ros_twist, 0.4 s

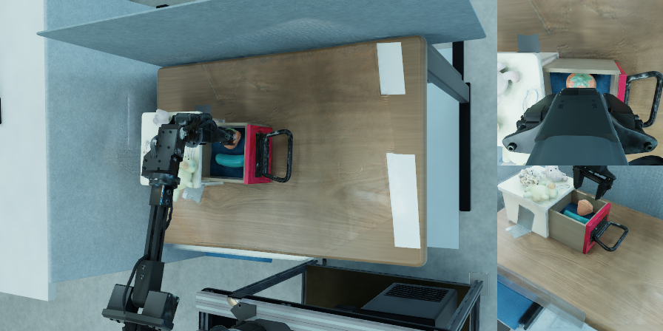R 397 49 121, -1 14 -99, 2 -99 -15, 49. Camera 380 -479 913, -3 50 -87, 5 -86 -50

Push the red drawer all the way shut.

twist: {linear: {x: -0.007, y: -0.042, z: -0.007}, angular: {x: -0.02, y: 0.01, z: -0.01}}
gripper: {position: 0.048}
